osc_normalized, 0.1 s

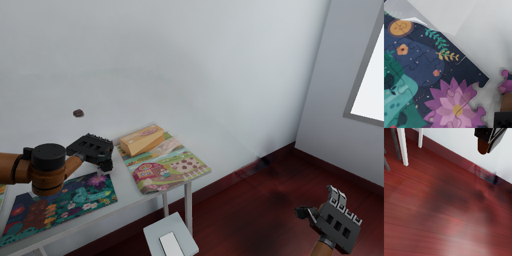R 668 -516 -141, 69 14 -71, -17 99 3, 150, tips -94 -46 167, -184 -206 115, -161 -231 111, -37 -90 42, -19 -109 34. L 802 427 9, 10 10 -99, 85 51 14, 30, tips -96 82 141, -93 109 141, -66 124 145, -37 91 42, -18 109 35. Base. Camera 83 1 530, 91 1 -41, 1 -100 -1

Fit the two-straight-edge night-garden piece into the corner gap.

[0.000, 0.000, 0.000, 0.000, 0.000, 0.000, -1.00, 0.000, 0.000, 0.000, 0.000, 0.000, 0.000, 0.000, 0.000, 0.000, 0.000, 0.000, 0.000, 0.000, 0.000, 0.000, -0.008, -0.002, 0.000, 0.000, 0.000, 0.000, 0.62, -0.006, -0.004, 0.005, 0.000, 0.000, 0.000, 0.000, 0.000, 0.000, 0.000, 0.000, 0.000, 0.000, 0.000, 0.000, 0.000, 0.000, 0.000]
